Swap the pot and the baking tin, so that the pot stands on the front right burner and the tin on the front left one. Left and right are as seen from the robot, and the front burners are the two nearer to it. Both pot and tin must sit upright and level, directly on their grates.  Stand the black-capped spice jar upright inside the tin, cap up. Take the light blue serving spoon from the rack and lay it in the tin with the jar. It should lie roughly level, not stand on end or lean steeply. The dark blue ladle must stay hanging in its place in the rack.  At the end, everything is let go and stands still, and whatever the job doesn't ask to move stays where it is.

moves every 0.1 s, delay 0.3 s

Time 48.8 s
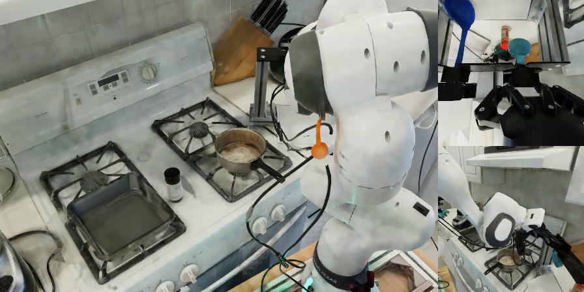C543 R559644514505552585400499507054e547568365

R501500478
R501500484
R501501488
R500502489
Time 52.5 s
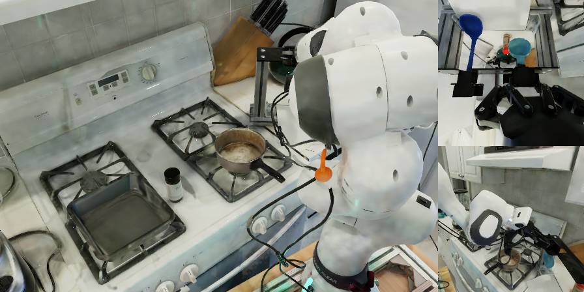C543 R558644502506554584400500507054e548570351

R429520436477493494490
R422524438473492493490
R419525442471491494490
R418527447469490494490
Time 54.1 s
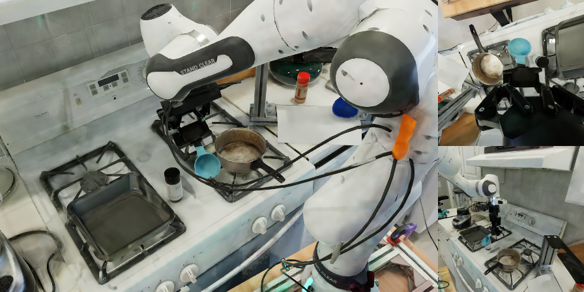C543 R476672447517599503410517460054e555567375

R406531446463490490490
R416536451466491491490
R424540456470492492490
R445544467477495494490e435584526
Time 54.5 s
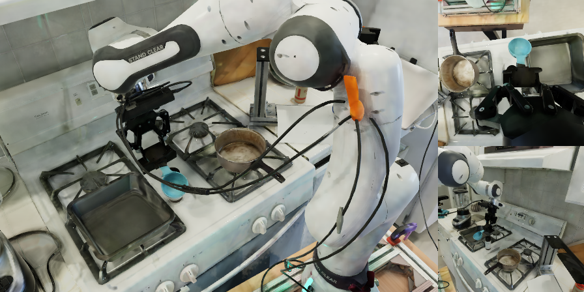C543 R452681434527593475416510446054e535578399

R462546475483497496490
R478540482489499497490
R488532484493499498490
R493520485495499499490
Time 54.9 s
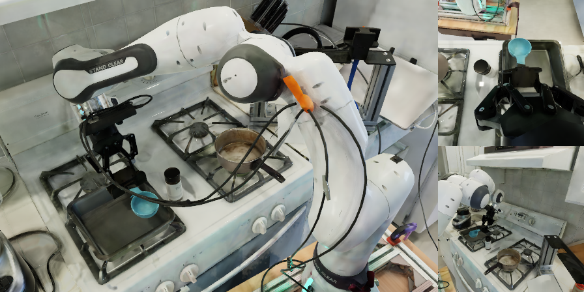C543 R433695425535583456421501439054e516600414

R494514485496499499490
R494506486
R494502486
R494500485
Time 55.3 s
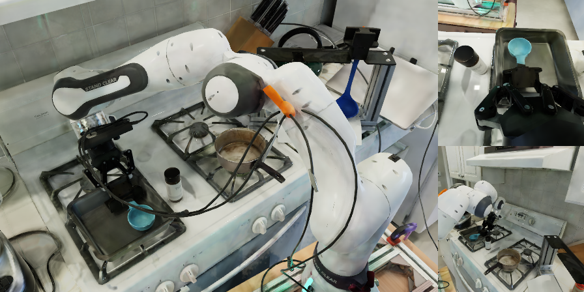C543 R431707424537579451421499439054e510611417

R495500485
R495500485499499499517
R495500485499499499517
R496499486499499499517
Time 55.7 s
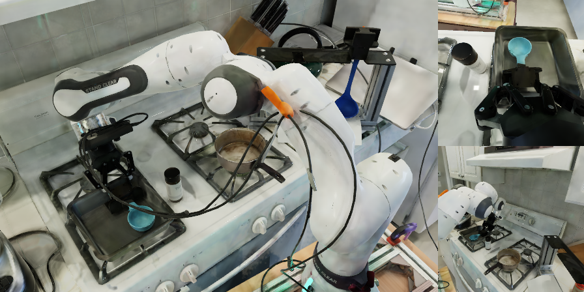C543 R430708425537579451421498439054e509613417

R498499490499500500510
R500499495
R502498500
R503498502
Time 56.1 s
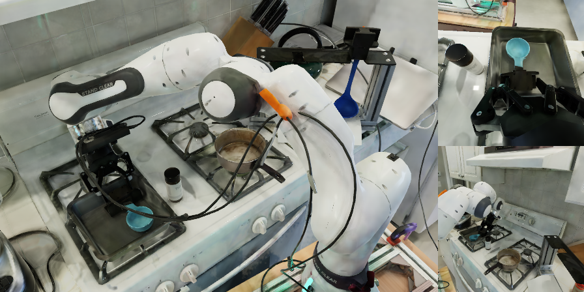C543 R429708421537579451422498438071e508613415

R502498502
R502498501
R502498500
R502498500
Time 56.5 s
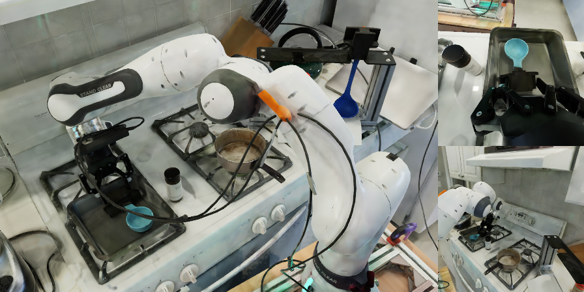C543 R429708421537579451422498438071e508613415

R501498499
R501498499
R501498498
R501499498
R502500498
R502501498
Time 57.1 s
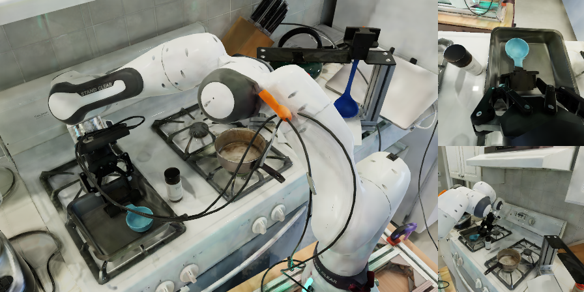C543 R429708421537579450421498438071e508613415

R502501499
hold
hold
hold
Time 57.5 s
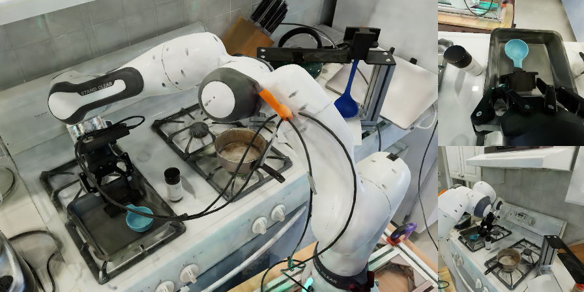C543 R429708421537578450421498438071e508612415

hold
hold
hold
hold
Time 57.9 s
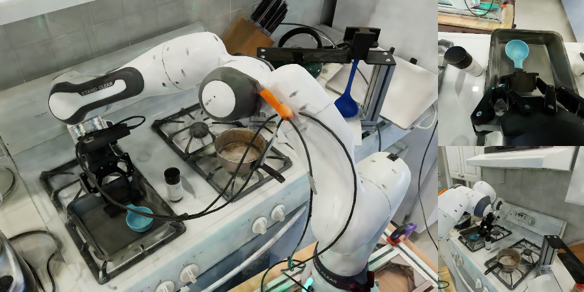C543 R429708421537578450421498438071e508612415

R499493503500499500500
R499484505500498501500
R504475509502494504500
R511468513503489508500
R525468516507481513500
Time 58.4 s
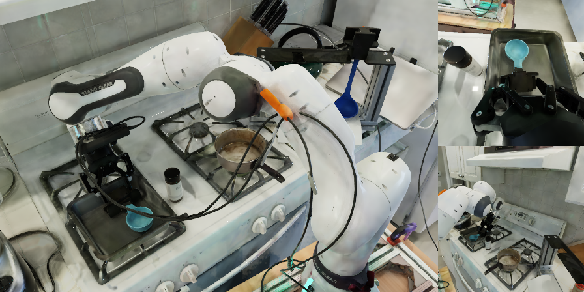C543 R429707421537579450421497438071e509611415

R537471519510474518500
R551477518513469522506
R561481516515465524506
R569485514516463525500
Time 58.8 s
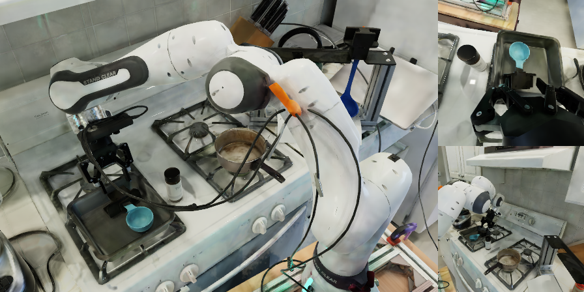C543 R430700424533583455429491430071e514604413

R580492508516462523500
R589502501516462520500
R593511494514463518500
R588516489511467515500
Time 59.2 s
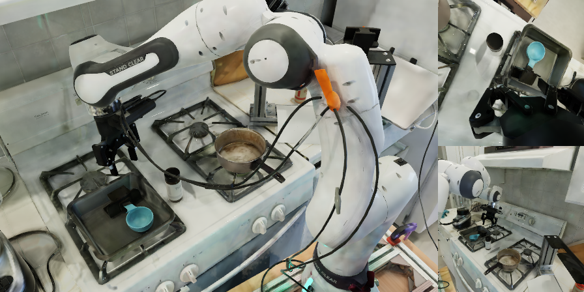C543 R436689433514596476458484411077e530583405

R578513491510471514500
R553503497510478513500
R530490503509483513500
R511484503507488509500
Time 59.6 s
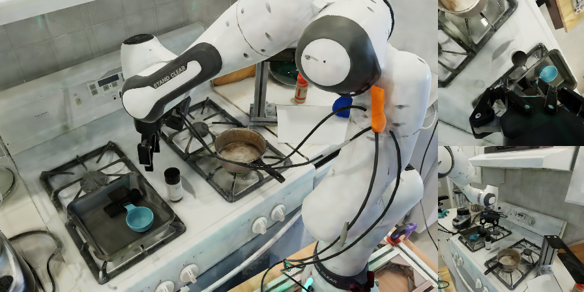C543 R456690435498600491494491401077e547569386

R498484501504492506500
R490486499502494504500
R486488498501496503500
R484490498500496503500
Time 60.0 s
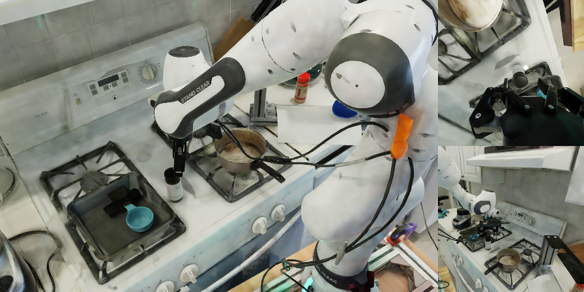C543 R470692435490599498509498400077e555566372

R484490498500497503500
R485491498500497503500
R487492499
R491494500
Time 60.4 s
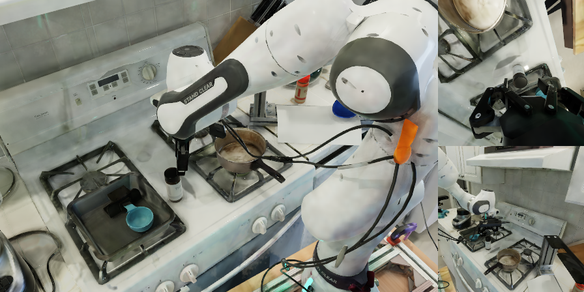C543 R470691435489599499511500401077e556566370

R495497501
hold
hold
R501502499
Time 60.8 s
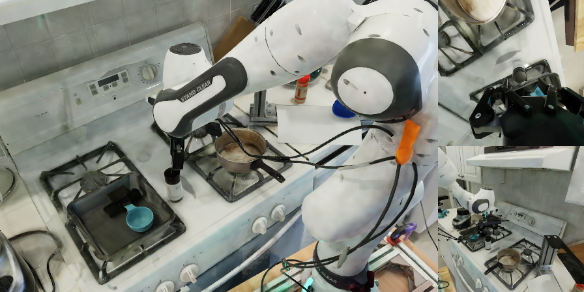C543 R467688435486599499513501401077e556566369

R501502498
R501502498
R501502498
R501502499
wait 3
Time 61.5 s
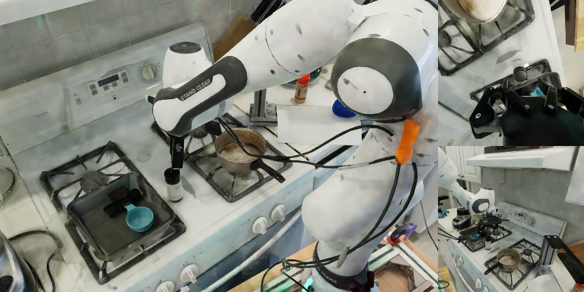C543 R467688435486599499513501401077e556566370

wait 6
R499507500
R498514499
R497528499
R494540500
R493548501
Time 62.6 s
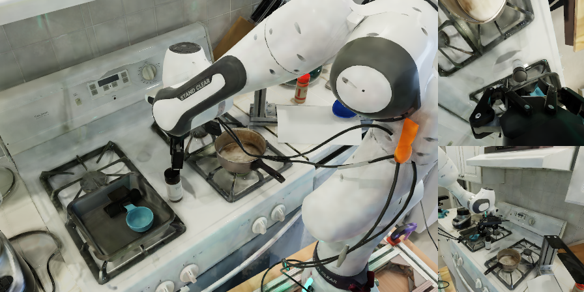C543 R467689435486599498513500401077e555566371

R494552500
R494544500
R494535499503501500500
R495521500503501500500
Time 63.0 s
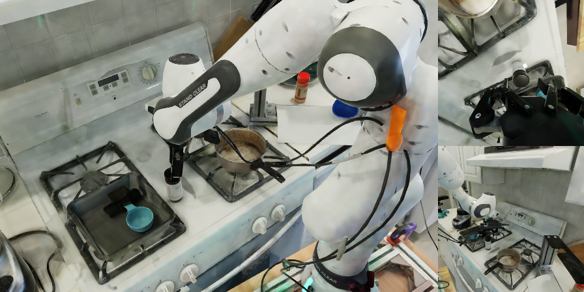C543 R466698434486599496514498401077e552567378

R496510500503501501500
R496502501504502501460
R496499502504502501460
R497498502504501501460
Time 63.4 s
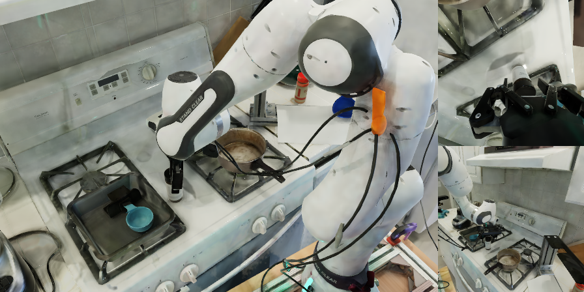C543 R465708434488599495514497401077e548569387

R497498502504501501460
R498499501503501501460
R500500500502501500460
R501500499502500500460
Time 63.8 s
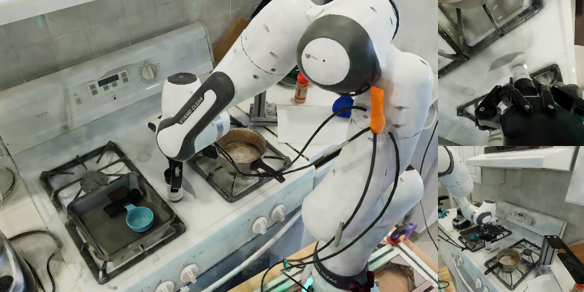C543 R465709434487599496514498401049e547569387

R502501500501500500460
R502500500
R503500500
R503500500
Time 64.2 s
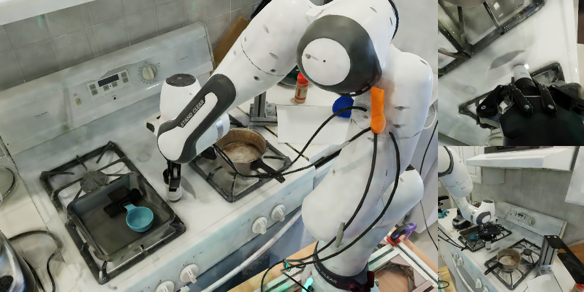C543 R464709434487599498513500401045e547569387

R503500500
R503492500
R503483500
R503476500
R503470500
R503474498
R503480497
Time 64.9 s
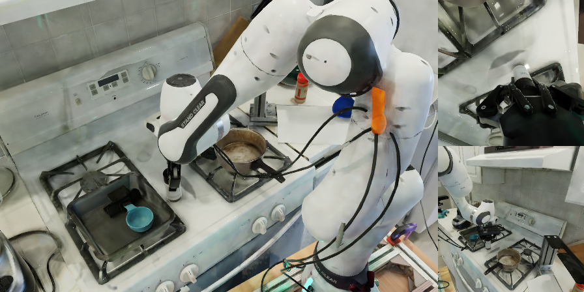C543 R464708435486599499513501401045e548569386

R502487496
R502491496
R502494496497499499490
R501494497
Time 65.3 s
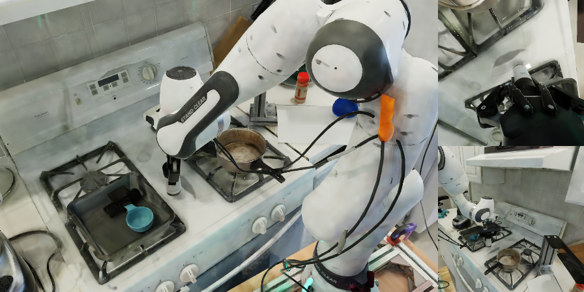C543 R464703435486599501512502401045e550568382

R500494499
R499495501
R498497501
R498499502
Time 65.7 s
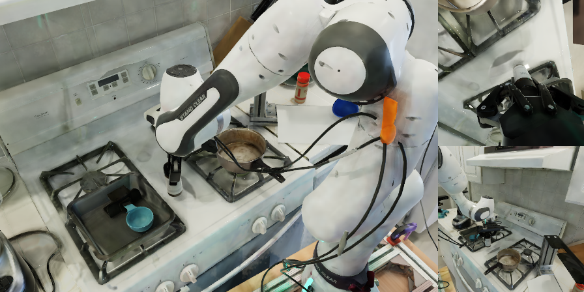C543 R465702434487599499513500401045e550567381

R497500501
R498501501
R498502501
R498502500
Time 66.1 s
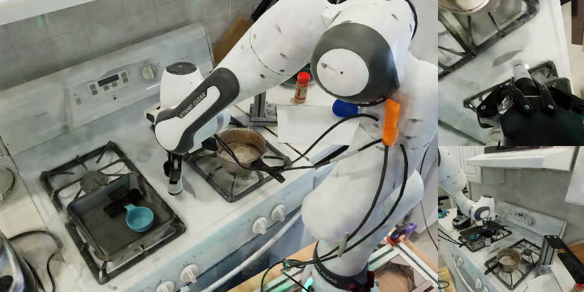C543 R465700434487599499513500401045e551567380

R499502500
R499502500
R499502500
R499502500
R499502500
R499502500
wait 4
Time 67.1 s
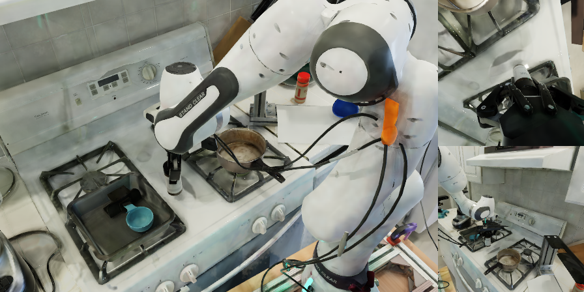C543 R465701434487599498513500401045e551567380

hold
R500490501
R500481501
R500462500
R501445499
R499440494
R497441489
